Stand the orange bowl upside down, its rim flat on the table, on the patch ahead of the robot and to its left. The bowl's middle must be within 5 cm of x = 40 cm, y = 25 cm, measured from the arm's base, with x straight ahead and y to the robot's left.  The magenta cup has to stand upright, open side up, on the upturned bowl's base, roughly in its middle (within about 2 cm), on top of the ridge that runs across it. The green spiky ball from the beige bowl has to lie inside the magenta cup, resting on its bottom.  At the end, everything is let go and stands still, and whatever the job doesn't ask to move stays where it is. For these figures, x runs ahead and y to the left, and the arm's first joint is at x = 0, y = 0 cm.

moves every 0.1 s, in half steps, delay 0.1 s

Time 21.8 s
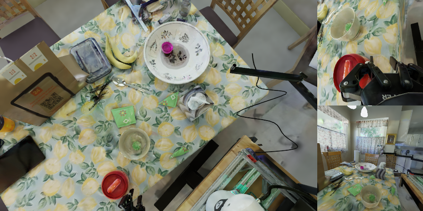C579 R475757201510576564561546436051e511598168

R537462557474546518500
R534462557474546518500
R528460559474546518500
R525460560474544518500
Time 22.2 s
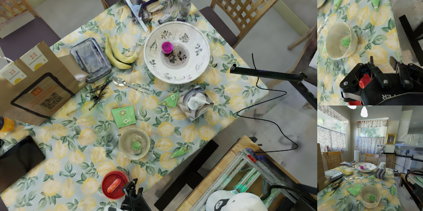C579 R477754210516583553542543420051e513593177

R519460563472542516500
R518460565472542516500
R513460565472542516500
R510460566473540519500
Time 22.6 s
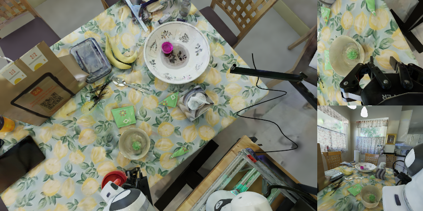C579 R477750223521591536513534407051e518589188

R505462565474540520500
R503462565474538520500
R499464563476538522500
R493466561476538522500
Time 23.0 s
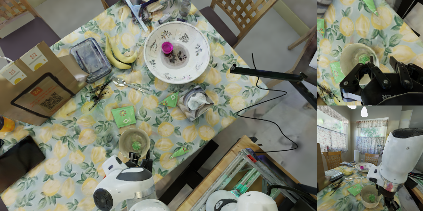C579 R477746236518596520486523404051e522587198

R489468557477538523500
R484472553480534523500
R487478533487522517500
R486484525488522519500
